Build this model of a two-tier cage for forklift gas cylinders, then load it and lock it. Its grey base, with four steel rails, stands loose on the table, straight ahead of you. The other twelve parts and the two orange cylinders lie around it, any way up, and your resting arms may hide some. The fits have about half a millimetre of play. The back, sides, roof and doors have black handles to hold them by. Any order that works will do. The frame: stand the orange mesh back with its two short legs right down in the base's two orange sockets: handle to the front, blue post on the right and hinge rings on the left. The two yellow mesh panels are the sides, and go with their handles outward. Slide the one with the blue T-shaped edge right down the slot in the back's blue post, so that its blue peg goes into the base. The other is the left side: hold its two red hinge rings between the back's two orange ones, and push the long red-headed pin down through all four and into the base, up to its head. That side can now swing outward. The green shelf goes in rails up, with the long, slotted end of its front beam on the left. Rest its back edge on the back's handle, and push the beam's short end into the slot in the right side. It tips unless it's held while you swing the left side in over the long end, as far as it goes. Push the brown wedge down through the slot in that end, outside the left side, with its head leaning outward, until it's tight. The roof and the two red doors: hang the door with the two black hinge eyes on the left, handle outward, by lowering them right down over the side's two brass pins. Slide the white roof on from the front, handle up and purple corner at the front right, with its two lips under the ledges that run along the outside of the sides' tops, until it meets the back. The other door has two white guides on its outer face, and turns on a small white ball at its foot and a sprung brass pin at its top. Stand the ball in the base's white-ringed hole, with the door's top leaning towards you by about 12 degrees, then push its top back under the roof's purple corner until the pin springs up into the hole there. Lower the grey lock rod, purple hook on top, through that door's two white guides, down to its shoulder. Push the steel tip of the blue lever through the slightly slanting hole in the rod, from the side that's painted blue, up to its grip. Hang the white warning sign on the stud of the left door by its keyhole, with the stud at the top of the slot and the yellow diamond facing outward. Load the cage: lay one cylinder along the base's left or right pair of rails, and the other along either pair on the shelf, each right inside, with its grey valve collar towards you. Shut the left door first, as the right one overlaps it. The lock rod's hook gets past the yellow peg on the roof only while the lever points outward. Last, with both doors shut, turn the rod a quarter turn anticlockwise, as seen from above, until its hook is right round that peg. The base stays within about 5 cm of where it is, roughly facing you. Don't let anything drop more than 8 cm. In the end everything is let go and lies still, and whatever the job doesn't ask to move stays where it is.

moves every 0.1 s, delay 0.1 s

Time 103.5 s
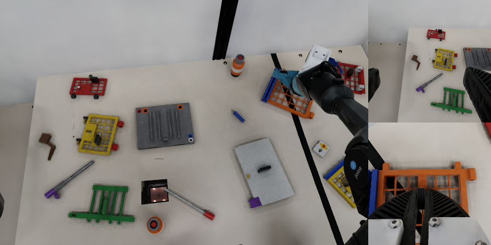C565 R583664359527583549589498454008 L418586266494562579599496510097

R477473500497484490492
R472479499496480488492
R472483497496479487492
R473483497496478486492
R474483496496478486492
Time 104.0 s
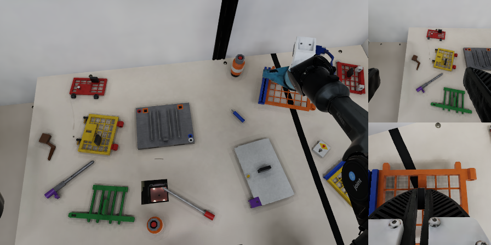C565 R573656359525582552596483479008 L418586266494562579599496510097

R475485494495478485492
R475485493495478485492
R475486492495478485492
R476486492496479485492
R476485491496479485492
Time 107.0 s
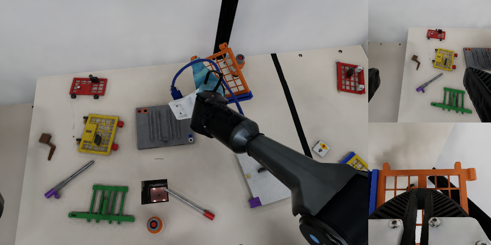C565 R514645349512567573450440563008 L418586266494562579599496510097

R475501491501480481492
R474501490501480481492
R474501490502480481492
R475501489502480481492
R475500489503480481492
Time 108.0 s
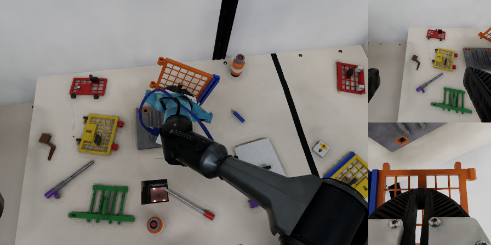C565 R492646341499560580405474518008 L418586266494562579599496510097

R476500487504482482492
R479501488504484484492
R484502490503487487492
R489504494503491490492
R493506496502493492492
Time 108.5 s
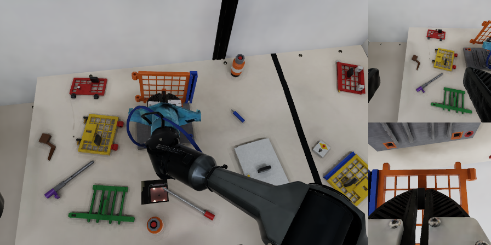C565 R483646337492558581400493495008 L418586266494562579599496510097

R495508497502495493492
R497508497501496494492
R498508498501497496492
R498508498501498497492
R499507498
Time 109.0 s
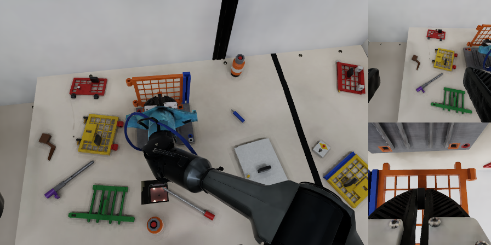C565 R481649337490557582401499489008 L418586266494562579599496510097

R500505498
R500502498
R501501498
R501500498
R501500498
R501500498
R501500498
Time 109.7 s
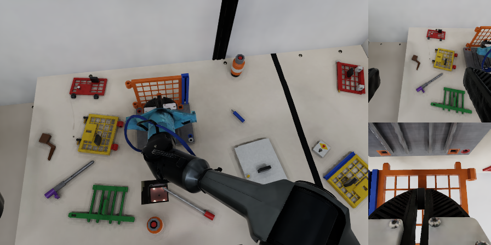C565 R481651337490557582401500488008 L418586266494562579599496510097

hold
R502499500
R502498501
R502498501
R502498501
hold
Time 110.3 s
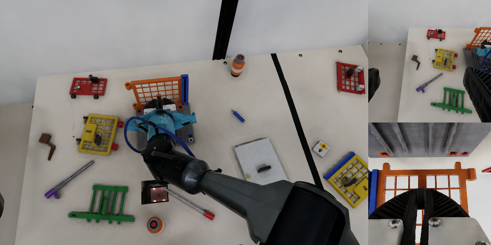C565 R481651336490557582401501488008 L418586266494562579599496510097

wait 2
R501500501
R503501502
R503504502
R502506501
R502508501
R502509501
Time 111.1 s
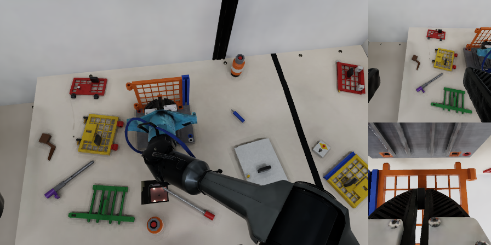C565 R481651336491556582401501488008 L418586266494562579599496510097

R501509501
R501509501
R500508500
R499507500
R499507500
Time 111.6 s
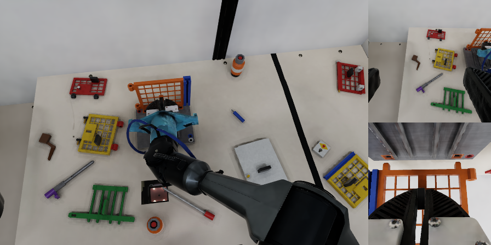C565 R482652336491556583401501489008 L418586266494562579599496510097

R499506500
R499506500
R500505500
R500503501
R500502501
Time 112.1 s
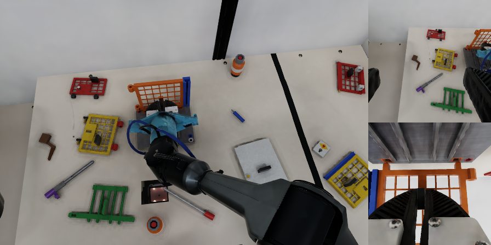C565 R482654336490556582401501488008 L418586266494562579599496510097

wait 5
R499500500
hold
hold
R500502500
R500503500
R500505500
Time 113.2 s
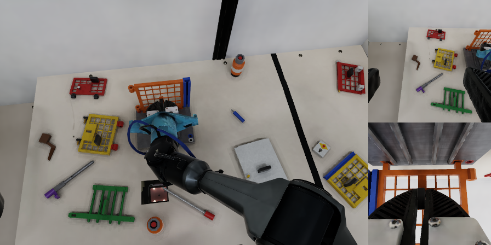C565 R482655337490557582401501488008 L418586266494562579599496510097

R500507500
R501509499
R501511499
R501510499
R501511498498500500492
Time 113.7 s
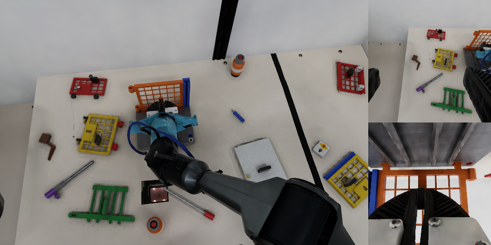C565 R481655337490556583401500488008 L418586266494562579599496510097

R501512497
R502512497
R502512497
R502512497
R502512497497500499492
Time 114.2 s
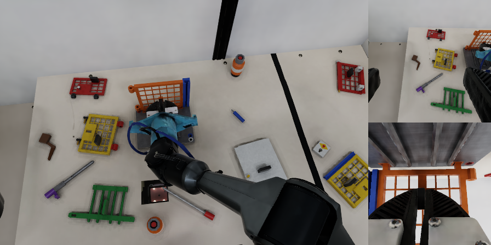C565 R481655337490555583401500488008 L418586266494562579599497510097

R501512497497500499492
R501512497
R501511497
R501510497
R501506498
R501502498
R500499499498500500492
R499492499
R498495498
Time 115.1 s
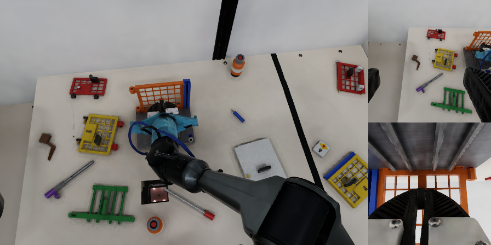C565 R482657337490557581401500488008 L418586266494562579599497510097

R497498496500499500492
R498499497
R501499499
R502500500
hold
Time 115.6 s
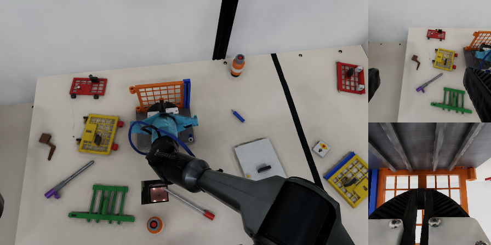C565 R482657337490557581401500488008 L418586266494562579599497510097

R500499497
R499498495
R498499495
R499499496
R500500497
R499500498
R500500499
R502501500500501499492
R501502499
R500504498
R499506497499500499492
R499508495
R499508495
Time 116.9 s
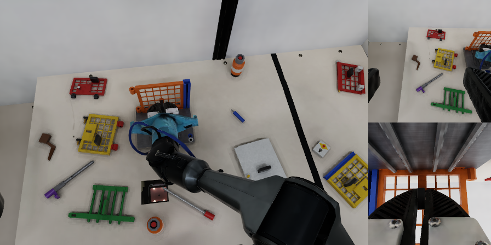C565 R482657337490557581401500487008 L418586266494562579599497510097

R500508496
R500508496
R500507496
R500507496
R500507496
R500507497
R500507497
R500506497
R500506497
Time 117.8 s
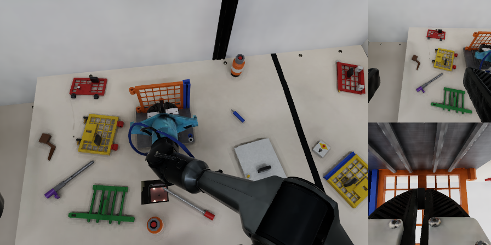C565 R482658337490557582401500488008 L418586266494562579599497510097

R500506497
R500505497
R500503498
R500502499
R500499499500500500492
R499496500
R499496501501500500492
R499496501
R499495501
R499496500
R499496500501500500514
R499496500501500500514
R499495501501500500511
R499489503
R499485505503500501500
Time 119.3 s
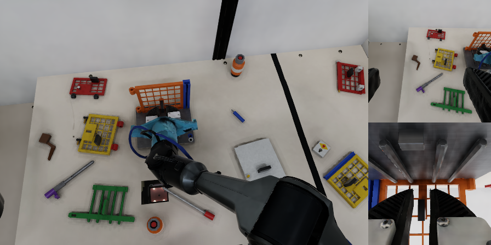C565 R482661336491558581401501488019 L418586266494562579599497510097

R499486505503500501500
R499487504503500501500
R500489504
R500492503
R501496502
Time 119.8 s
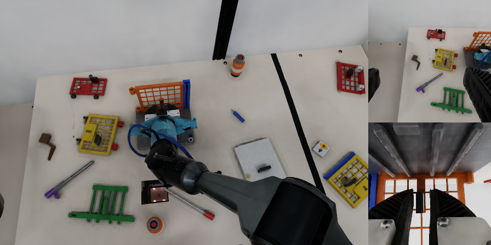C565 R481658336490557581401500488019 L418586266494562579599497510097

R501498501
hold
hold
hold
R501498495
R502496491
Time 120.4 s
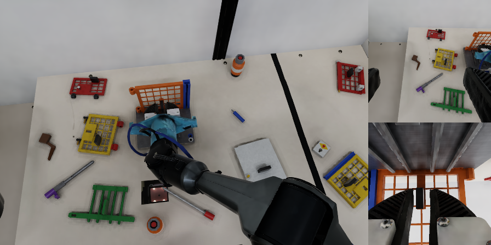C565 R481657337490556582401500488019 L418586266494562579599497510097

R506492482498501500500
R508491474497502500500
R516496472493506502508
R523502473490510504508
R531509476486515506512
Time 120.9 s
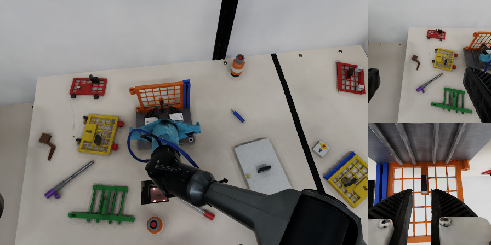C565 R484652330491558581400498491023 L418586266494562579599497510097

R535514477484517507509
R534517475483518508512
R533518474483518509509
R530518471482517509513
R527517469482517509509
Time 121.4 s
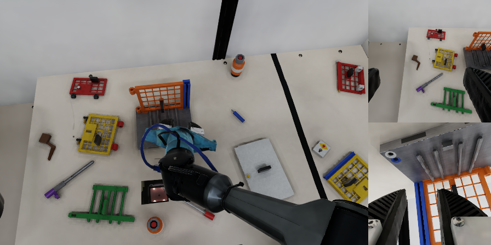C565 R496655320501572569402487515039 L418586266494562579599497510097

R522516467482516510512
R519516465482516511509
R515515463481516511512
R513513462481515511509
R509511461481515511513
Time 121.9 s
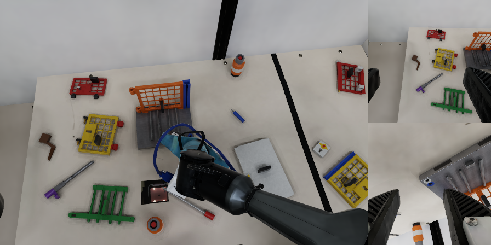C565 R504658306503588548412480542057 L418586266494562579599497510097

R507510460481515512509
R503508459481514513512
R500506458481514513509
R496503458481513514513
R493501459481513514509
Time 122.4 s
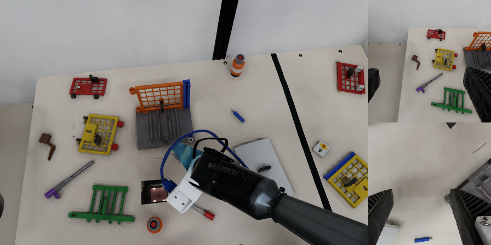C565 R505659292496596528424479561072 L418586266494562579599497510097

R490500460482513515510
R488499460482513515507
R486498462482512516506
R484498465482512516500
R482497468483513516500
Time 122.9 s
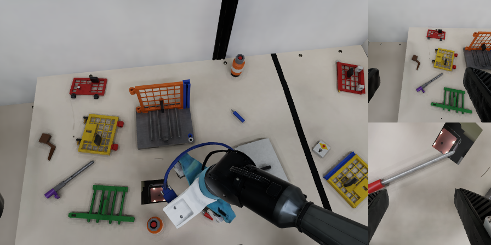C565 R502657276480598506439483578082 L418586266494562579599497510097

R481497470484514517500
R479494475485515517500
R479492479486515517500
R484494489491511512500
R485493491491512512500
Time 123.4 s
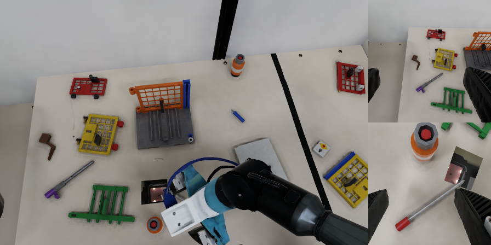C565 R495654264460591491456490589083 L418586266494562579599497510097

R484491491490514514500
R482489492488516515500
R482487494488516515500
R486489497491514512500
R490492500494511509500
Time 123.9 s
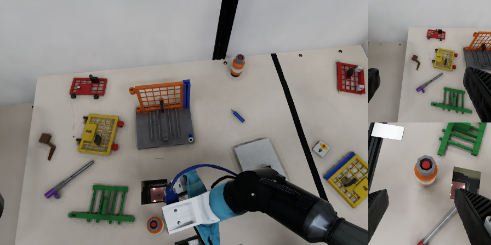C565 R489650260443581486473498596083 L418586266494562579599497510097

R494497502497508505500
R497500504498505503500
R498501504499504502500
R499501504499503501500
R499502504499503501500
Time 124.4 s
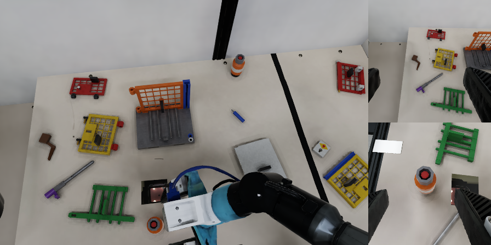C565 R487648259438577486479500598083 L418586266494562579599497510097

R499502503
R499502502
hold
hold
hold
